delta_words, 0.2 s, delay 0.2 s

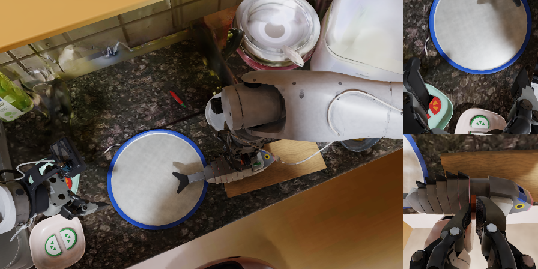R 97 719 194, 3 99 -11, 97 0 25, 6. L -234 655 116, 57 74 37, 58 -4 -81, 103. Camera 812, 0 94 33, 100 0 0

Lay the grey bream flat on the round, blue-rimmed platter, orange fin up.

R left 62 up 2 near 7 tipaway 1 close 6 L right 20 down 13 away 4 tipaway 6 cw 10 tipright 5 close 1
